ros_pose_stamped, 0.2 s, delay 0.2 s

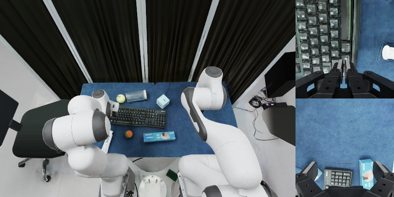R 337 -250 317, 4 -1 -100, -100 -1 -4, 85. L 367 306 70, 0 0 -100, -99 10 0, 4. Camera -135 5 1228, 49 3 -87, 1 -100 -2
right_pose: {position: {x: 0.3374, y: -0.2502, z: 0.3173}, orientation: {x: -0.710, y: 0.704, z: -0.017, w: 0.011}}
right_gripper: {position: 0.0849}
left_pose: {position: {x: 0.3668, y: 0.3055, z: 0.0702}, orientation: {x: 0.671, y: -0.742, z: 0.001, w: 0.001}}
left_gripper: {position: 0.0044}

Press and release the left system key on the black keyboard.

left_pose: {position: {x: 0.3641, y: 0.3060, z: 0.1360}, orientation: {x: 0.670, y: -0.742, z: -0.002, w: 0.003}}
left_gripper: {position: 0.0637}
